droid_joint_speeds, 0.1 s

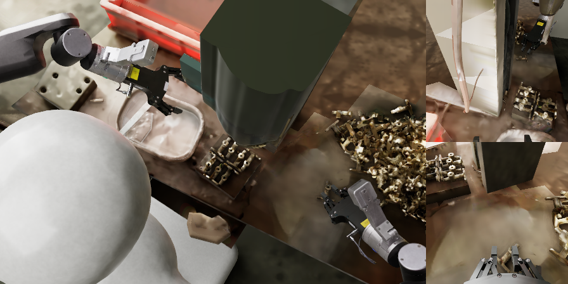R joints -63 95 28 -89 58 -15 48, 371 -324 57, 31 72 -62, 92 -38 1, 22. L joints -24 66 35 -122 -47 34 -33, 362 83 150, 29 -77 -57, -94 -35 -1, 68. Camera 84 -183 1167, 21 14 -97, 54 -84 0

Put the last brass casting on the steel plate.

[-0.62, 1.17, 0.17, 1.13, 0.44, -0.90, 0.90, 0.69, 0.00, 0.00, 0.00, 0.00, 0.00, 0.00, 0.00, 0.01]
